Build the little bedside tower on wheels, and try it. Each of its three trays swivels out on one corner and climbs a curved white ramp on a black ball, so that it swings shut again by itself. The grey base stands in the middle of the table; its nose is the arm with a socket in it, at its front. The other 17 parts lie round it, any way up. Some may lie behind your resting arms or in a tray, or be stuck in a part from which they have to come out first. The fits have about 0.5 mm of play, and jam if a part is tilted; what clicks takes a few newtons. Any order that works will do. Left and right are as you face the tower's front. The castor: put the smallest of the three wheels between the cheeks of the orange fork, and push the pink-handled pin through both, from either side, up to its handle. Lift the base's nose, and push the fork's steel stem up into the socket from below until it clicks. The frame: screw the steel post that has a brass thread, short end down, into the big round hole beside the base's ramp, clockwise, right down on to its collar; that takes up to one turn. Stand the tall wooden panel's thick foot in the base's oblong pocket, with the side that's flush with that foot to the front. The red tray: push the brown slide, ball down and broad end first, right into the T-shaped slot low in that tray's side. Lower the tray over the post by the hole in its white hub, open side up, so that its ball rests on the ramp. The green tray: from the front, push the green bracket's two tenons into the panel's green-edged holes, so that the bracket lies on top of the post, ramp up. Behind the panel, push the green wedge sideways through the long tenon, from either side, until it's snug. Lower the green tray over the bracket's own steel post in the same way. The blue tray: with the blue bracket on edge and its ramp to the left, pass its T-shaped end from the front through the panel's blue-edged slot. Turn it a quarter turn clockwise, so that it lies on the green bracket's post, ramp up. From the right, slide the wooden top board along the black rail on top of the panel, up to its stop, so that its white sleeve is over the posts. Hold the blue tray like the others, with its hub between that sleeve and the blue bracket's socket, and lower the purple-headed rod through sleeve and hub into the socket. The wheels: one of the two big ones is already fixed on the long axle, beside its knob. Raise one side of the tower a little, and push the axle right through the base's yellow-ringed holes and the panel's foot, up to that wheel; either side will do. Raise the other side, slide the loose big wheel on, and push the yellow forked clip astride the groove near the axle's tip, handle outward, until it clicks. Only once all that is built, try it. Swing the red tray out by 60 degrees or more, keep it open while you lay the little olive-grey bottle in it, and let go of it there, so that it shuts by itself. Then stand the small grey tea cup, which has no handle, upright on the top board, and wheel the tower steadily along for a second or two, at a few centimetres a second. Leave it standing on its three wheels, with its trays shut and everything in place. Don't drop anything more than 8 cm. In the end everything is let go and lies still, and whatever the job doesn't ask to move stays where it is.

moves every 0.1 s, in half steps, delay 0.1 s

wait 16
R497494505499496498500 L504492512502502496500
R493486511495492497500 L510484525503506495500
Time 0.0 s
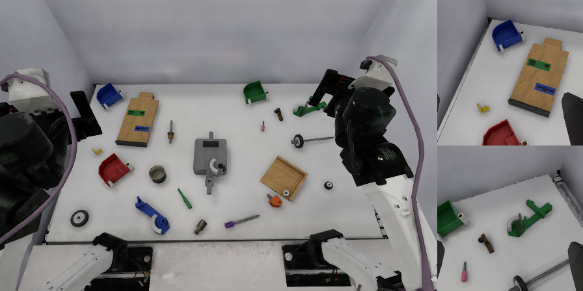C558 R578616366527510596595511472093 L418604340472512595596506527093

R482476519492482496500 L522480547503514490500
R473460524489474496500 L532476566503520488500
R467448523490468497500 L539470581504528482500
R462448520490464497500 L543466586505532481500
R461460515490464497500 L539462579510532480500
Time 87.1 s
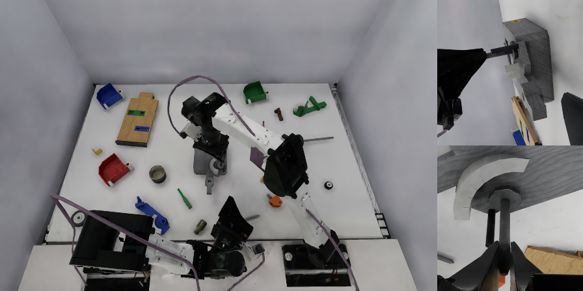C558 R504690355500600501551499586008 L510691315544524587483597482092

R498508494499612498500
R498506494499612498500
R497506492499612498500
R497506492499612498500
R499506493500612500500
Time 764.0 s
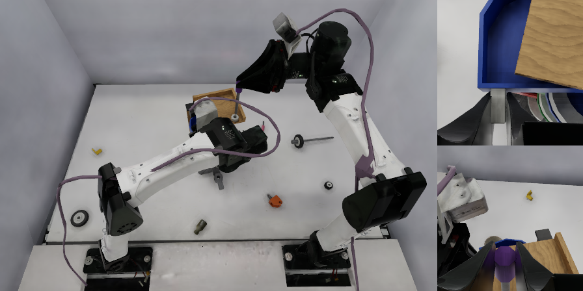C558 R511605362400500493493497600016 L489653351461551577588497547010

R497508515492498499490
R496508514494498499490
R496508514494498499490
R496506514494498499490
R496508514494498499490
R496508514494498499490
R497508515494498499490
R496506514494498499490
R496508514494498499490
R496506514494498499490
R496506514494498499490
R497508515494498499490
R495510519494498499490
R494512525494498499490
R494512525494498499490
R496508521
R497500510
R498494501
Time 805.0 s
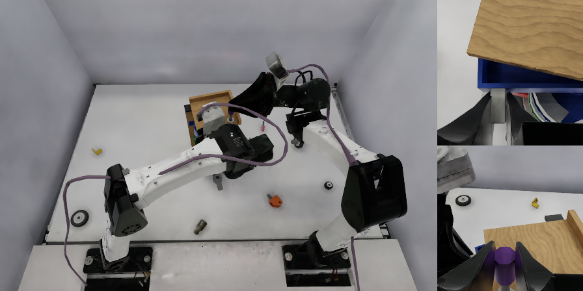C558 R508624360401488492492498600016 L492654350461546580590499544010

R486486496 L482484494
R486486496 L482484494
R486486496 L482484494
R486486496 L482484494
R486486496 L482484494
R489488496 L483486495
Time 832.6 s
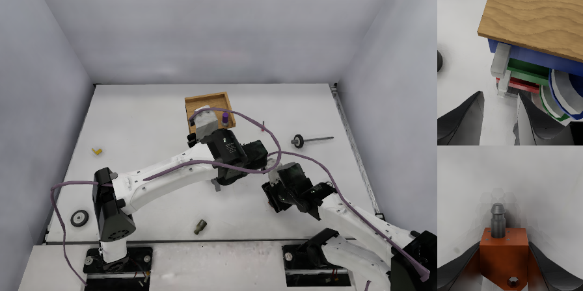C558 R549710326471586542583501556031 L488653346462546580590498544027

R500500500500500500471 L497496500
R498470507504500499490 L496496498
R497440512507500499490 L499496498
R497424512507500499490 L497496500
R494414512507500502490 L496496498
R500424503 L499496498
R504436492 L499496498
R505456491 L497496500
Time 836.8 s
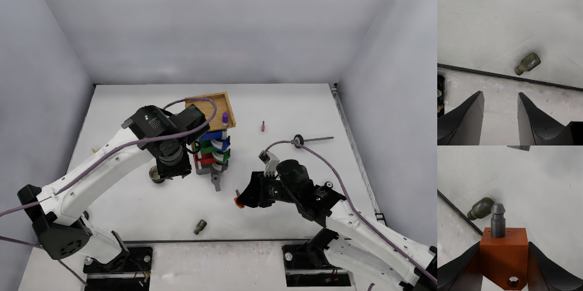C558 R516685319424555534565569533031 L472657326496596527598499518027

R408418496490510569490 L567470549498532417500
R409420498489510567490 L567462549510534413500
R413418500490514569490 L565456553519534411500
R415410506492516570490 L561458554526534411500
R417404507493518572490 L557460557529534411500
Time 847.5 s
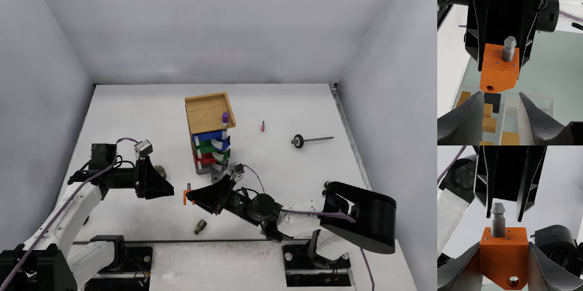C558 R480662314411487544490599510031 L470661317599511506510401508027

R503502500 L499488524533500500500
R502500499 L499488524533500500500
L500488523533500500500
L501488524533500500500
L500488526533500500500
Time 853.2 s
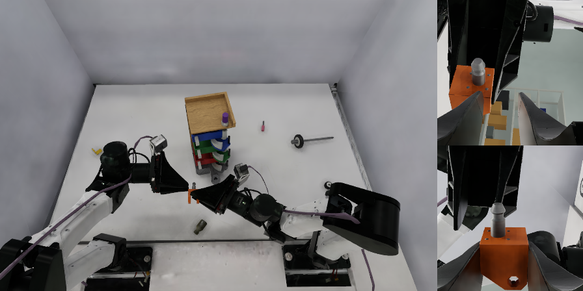C558 R483667317413492549496600509031 L480661320600508503508400501027

R484470487503492510490 L511504507517494499500
R483470485503492510490 L511504507517494499500
R484470487503492510490 L492498509521494501500
R484470487503492510490 L476494511524492501500
R484470487504492512490 L466492512526492500500
R485468491504494512490 L463488514524494499500
R486468496504496512490 L466488514523496500500
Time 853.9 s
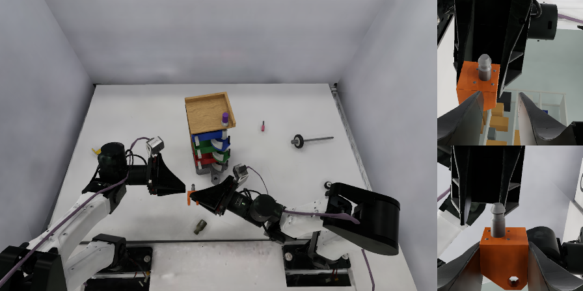C558 R483667315412492547496600509031 L477662319599509505509400500027

R486472496503496510490 L470488511521500501500
R488472497503496510490 L475492510520500500500
R488472497503496510490 L476496509518500501500
R488472497503496510490 L478502507516500500500
R486472498503498510490 L482500509516500500500
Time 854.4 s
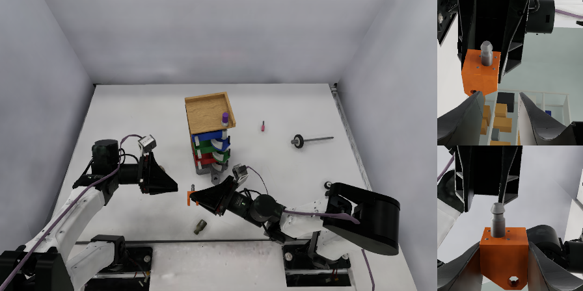C558 R483666315412492546495600509031 L473661320599509505509400499027

R487472500503498510490 L489498509517500499500
R487472500503498510490 L493500508517500499500
R487472500503498510490 L495496507516500498500
R487472500503498510490 L495494504515500496500
R487472500503498510490 L496494508515500496500
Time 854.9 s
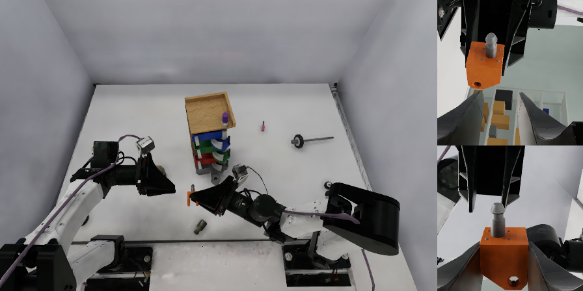C558 R483666315412491546495599509031 L471661319599510504510400501027

R489476499502498509490 L496494511518498496500
R493488498 L496496511518498496500
R498496497 L496496511519498498500
L496498511519498498500
L496500511517498499500
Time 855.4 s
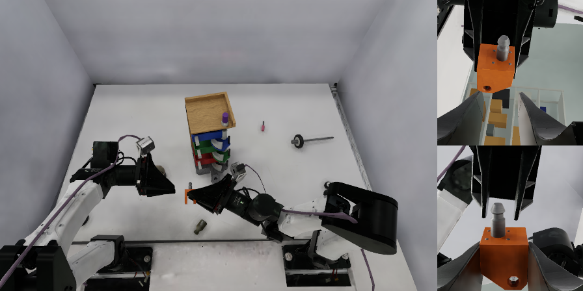C558 R481663315412487546491599511031 L471661318600509503509400501027

L496500511517498499500
L496500511517498499500
L496500514517498499500
L496498514519498498500
L496498514519498498500
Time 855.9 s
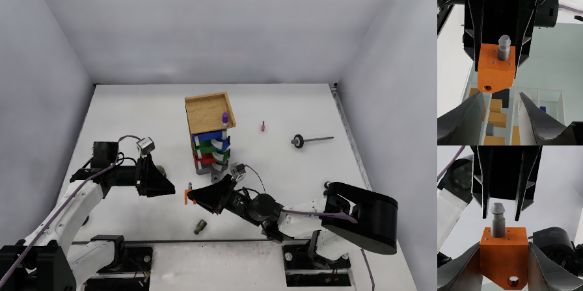C558 R481663315412487545491599511031 L471661318600509503509400501027

L497498515519498498500
L497498515519498498500
L511502517517496499500
L525506519518494501500
L537508521518494501500
L543502532520492502500
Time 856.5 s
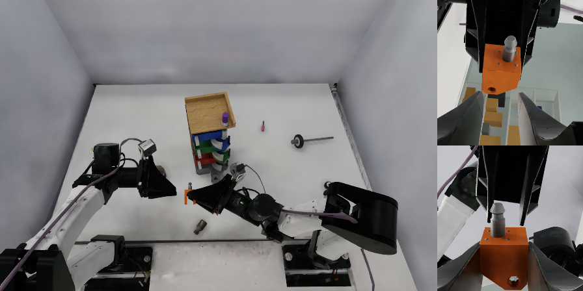C558 R481663315412487545491599510031 L473662317600508502508400503027

L532496544521488501500
L528496542521484501500
L524496537520484500500
L525498531520486500500
L521498529520488500500
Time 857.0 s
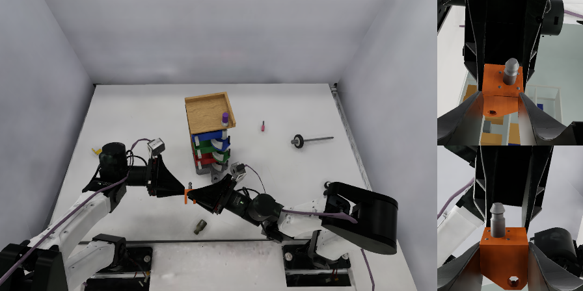C558 R481662315412487546490599510031 L478662318600508501508400503027

R499506498 L524502527518488501500
R496510495 L527504522518488501500
R497510492499496496490 L526506520520488502500
R494512489501494494490 L524508517520490502500
R491512489501494494490 L522502515520492502490
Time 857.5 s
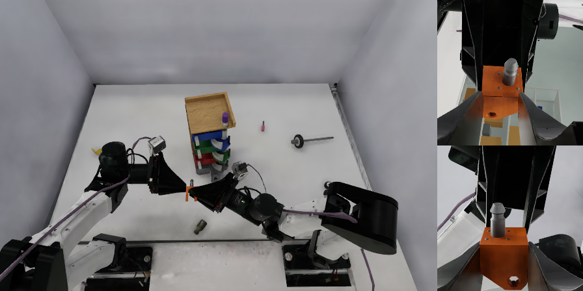C558 R482661317414485548488599510031 L479661320600507502507400502028

R491512489501494494490 L524496514522494503490
R491512489501494494490 L524496514522494503473
R491512489501494494490 L522496515521494501474
R489518489501492492490 L522496515520494502482
R483530485500492484490 L500500500500500500500
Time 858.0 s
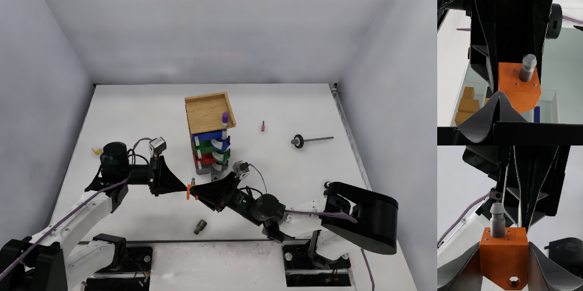C558 R483659317415481549484598510031 L479662319600508502508400504000

R486526488502492486490 L500500500500500500500
R486526488502492486490
R487522490501494489490
R488520491501496489490 L501496504509500498500
R489518493501496489490 L500498503507500499500
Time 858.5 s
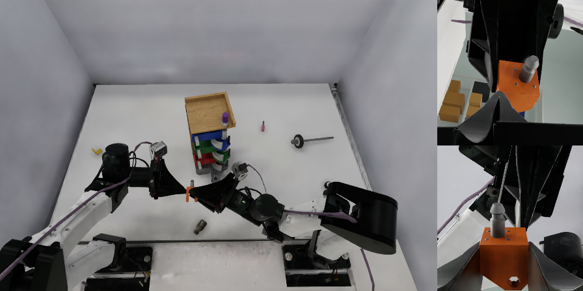C558 R482660316413483547486599509031 L479664318599510500510402514000

R491518495503496490490 L501498502504500499500
R491516495503496490490 L501496504507500499500
R492514496503498490490 L502494506512500499500
R490514497501498492490 L502494506514500499500
R492512499502498493490 L503492508516500498500
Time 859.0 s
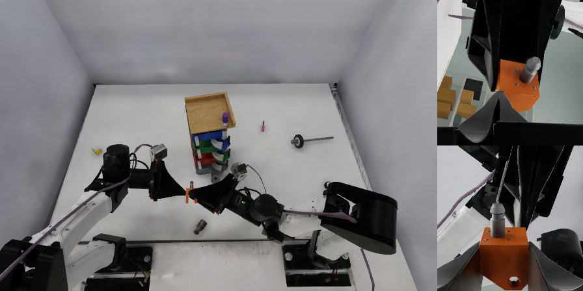C558 R482661315413485546487599509031 L478665317599511500511403520000

R492510499502500493490 L502490509519500498500
R492510499502500493490 L503490510519500498500
R493510501502500493490 L503490510519500498500
R493508501502500493490 L503488510520500497500
R493508501502500493490 L503488510520500497500
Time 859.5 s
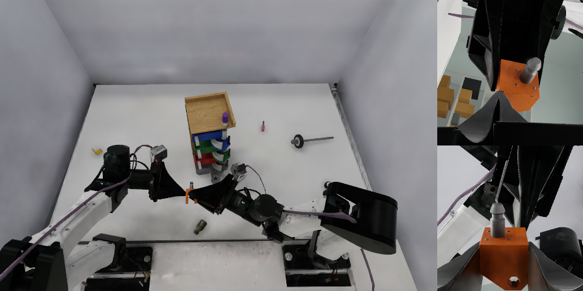C558 R482662315412485546488599509031 L478665316599511499511403521000

R493508501502500493490 L503488510520500497500
R493508501502500493490 L503488510520500497500
R493508501502500493490 L503488510520500497500
R493508501502500493490 L503488510520500497500
R493508501502500493490 L503488510520500497500
R493508501502500493490 L503488510520500497500
R493508501503500495490 L503488510520500497528
R493508501502500493490 L503488510520500497528
R493510501502500493490 L503488510520500497523
R493520498501498489490 L504488512520498497500
R492520496501498489490 L504488512520498497500
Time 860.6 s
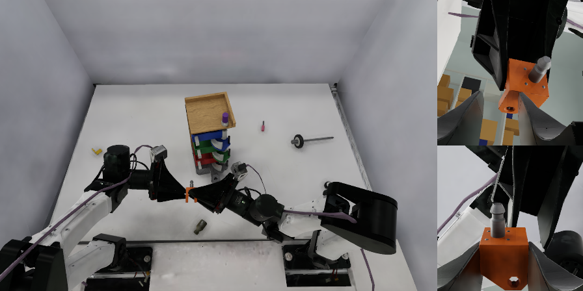C558 R482660315413483546486599509031 L478665316599511499511403521027

R492520496501498489490 L504488512520498497500
R492520496501498489490 L503490510519498498500
R492522496501498489490 L486476518533496497500
R492522496501498489490 L471462528548494496500
R492520496501498489490 L465460530550494496500
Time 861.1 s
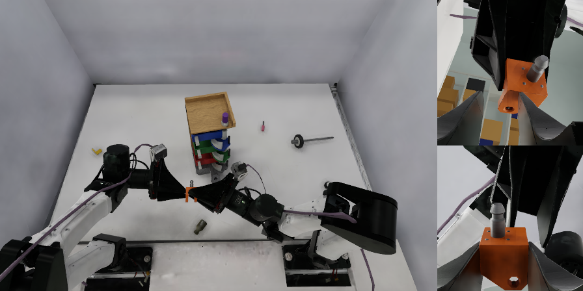C558 R482661315413484546487599509031 L478664317599511500511402516027

R497516500501498492490 L464470526546494497500
R500512503502500493490 L471488512533498497500
R502508503 L476498509524498499500
R502504506 L477498510522498498500
R502502506 L483498511520498500500
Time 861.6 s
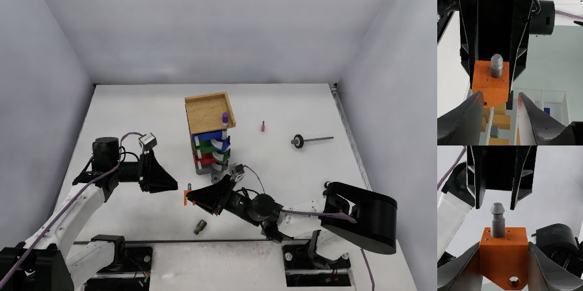C558 R481663314411487544490599508031 L473659320600509504509400498027

R503502508 L489498509516498500500
R505502506 L494504502510500500500
R505502506 L494506499507498499500
R505500506 L496504501506498498500
R505502506 L495502504507498499500
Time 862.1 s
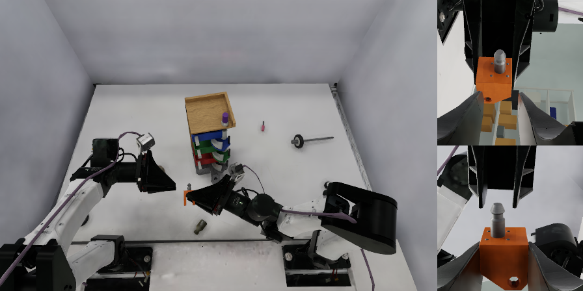C558 R480663314411488544490599508031 L472660320599509504510401496027

R505502506 L495502504507498499500
R505500506 L495504504507498499500
R505500506 L497502505509498498500
R505500506 L495502507509498498500
R505500506 L495502507509498498500
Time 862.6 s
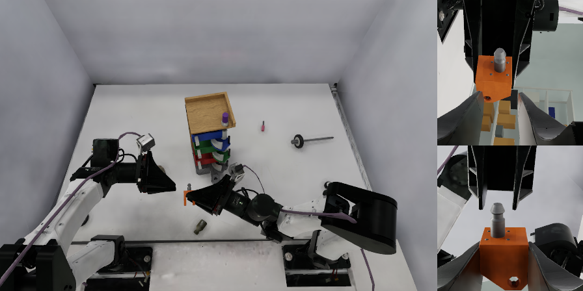C558 R480663314411488544491599508031 L472660320599510504510401497027

R505500506 L495502507509498498500
R505500506 L495502507509498498500
R505500506 L495502507509498498500
R505500506 L495502507509498498500
R505500506 L495502507509498498500
R504500505 L497502505509498498500
R504500502 L498502504507498499500
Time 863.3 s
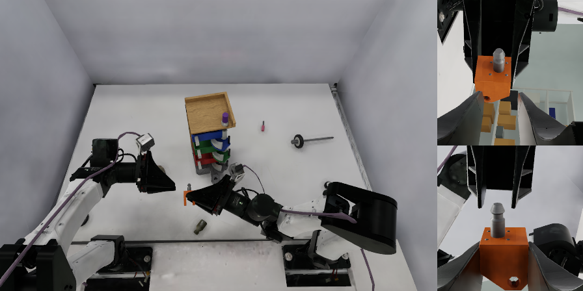C558 R480663314411488544491599509031 L471660320599509504509401496027

hold
hold
hold
hold
hold
